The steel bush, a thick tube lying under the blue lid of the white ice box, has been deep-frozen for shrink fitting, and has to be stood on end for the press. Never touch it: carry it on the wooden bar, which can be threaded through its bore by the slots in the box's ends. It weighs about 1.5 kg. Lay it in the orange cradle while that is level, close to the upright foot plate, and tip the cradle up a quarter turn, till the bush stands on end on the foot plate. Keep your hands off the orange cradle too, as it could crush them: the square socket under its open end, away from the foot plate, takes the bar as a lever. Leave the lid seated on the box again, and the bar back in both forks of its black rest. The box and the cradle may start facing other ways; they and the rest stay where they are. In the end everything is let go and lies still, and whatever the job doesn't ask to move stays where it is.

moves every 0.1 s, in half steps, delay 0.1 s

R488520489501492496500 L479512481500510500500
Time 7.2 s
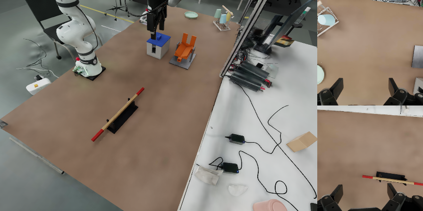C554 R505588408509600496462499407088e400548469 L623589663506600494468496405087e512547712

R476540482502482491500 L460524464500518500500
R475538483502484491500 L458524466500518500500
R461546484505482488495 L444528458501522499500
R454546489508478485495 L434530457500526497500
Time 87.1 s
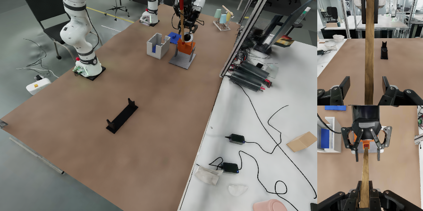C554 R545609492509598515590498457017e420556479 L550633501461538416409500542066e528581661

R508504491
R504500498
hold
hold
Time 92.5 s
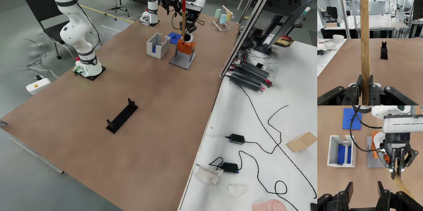C554 R527606513515594530590499457052e397547484 L550633501461538416409500542016e528581661

R431492535525502484500 L513472528486500507490
R449494522519502485500 L513472528485500508490
R470492500523502483500 L515462543479500511490
R493488493531502480500 L518456556477498511490
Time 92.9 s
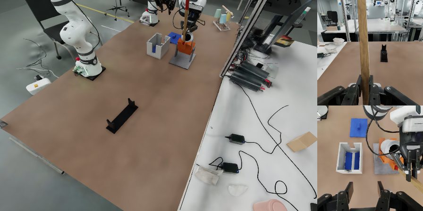C554 R518605518519590540590500457052e385544486 L552631503459533415410500543017e530581662

R513484488541500475506 L520450568472498513490
R522486482544500475506 L520450580472498513490
R524484482544502475508 L519452584472498513490
R523484486544502475500 L519456587472496513490
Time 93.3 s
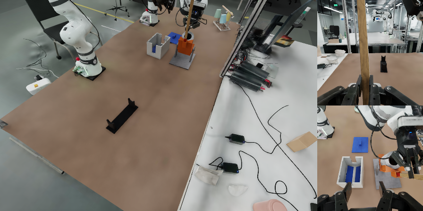C554 R518603517528575560590500457059e379544486 L557624509457517411410499544017e535578668

R522480490542502476505 L521462585472496513490
R519480493542500476500 L522464586472496513490
R517480493542500476505 L522470586474494514490
R515480495544498477500 L525472586474494514490
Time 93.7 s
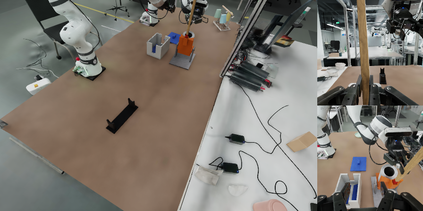C554 R521600515537553576590499456064e379544484 L561618519455500411411500545017e539574676

R517482496544496477500 L523478582477492514490
R521484494545496479500 L523482577480492514490
R541488499545496479500 L515490556488492511490
R561494501545496479500 L506496535495492506490
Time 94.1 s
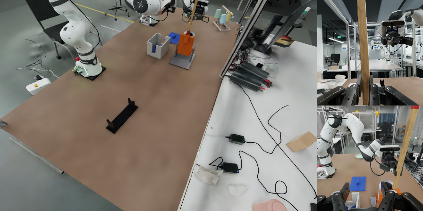C554 R522594513544524587589499455066e382544482 L566614531455483412411501546017e542573682

R584502508539496483500 L498500520502492504490
R601508512529494488500 L495502512503492503490
R616508517525494490500 L495502509503492503490
R600504517515494492500 L495502509503492503490
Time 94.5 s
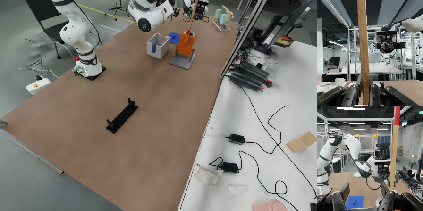C554 R530593512545504589589499455066e391545479 L566614532455481413411501545017e543573683

R602506524512494495500 L495502509503492503490
R604506531511494494500 L492502509503494503490
R610504536514494493500 L492502509
R593508534510492495500 L491502508
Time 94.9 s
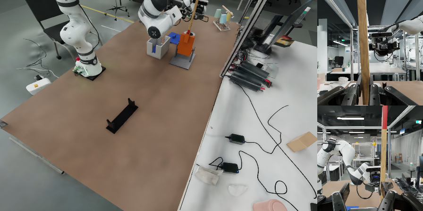C554 R543592513546495589589500454066e404549477 L567614532459481411409500542017e542571684

R589512547508492497500 L492502503
R587512561507494495500 L493500499
R588510573507494495500 L494500498
R582512586504496498500 L494500498
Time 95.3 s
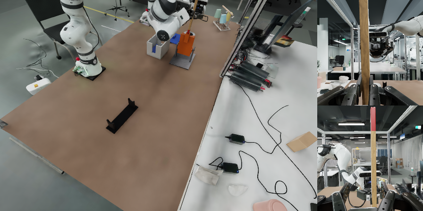C554 R553592517544489589589499455066e414553476 L566614533460482410409500541016e541570685

R573514586 L494500498
R564514581 L494500498
R552512570 L494500498
R546512560 L494500498
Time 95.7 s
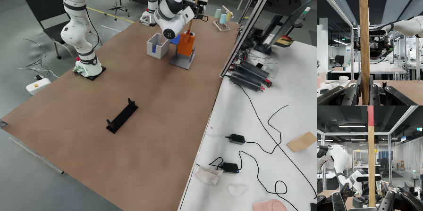C554 R561592528543487589590499456066e420556478 L566614533460482410409500541016e541570685

R541514550 L497498497
R538514542 L499496499
R535514539 L499496499
R533514538 L499496499
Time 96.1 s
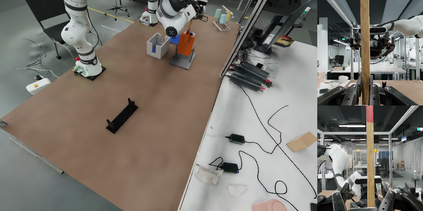C554 R563592533543487589590499456066e422558479 L566614533459482410409499541016e541570685

R533514538
R532514539
R531514538
R527516532
